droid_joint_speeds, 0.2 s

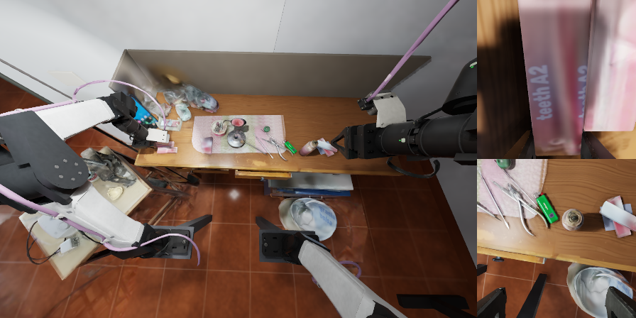R joints -25 82 87 -76 -14 -31, 291 -318 269, 40 8 -92, 16 -99 -2, 62. L joints 18 125 86 -52 0 103, 379 350 16, -1 0 -100, -100 -7 1, 27. Camera 136 -45 579, 31 1 -95, 3 -100 0

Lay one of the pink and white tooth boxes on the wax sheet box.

[-0.18, 0.39, 0.09, 0.04, -0.13, -0.73, 0.42, 0.00, 0.00, 0.00, 0.00, 0.00, 0.00, 0.85]
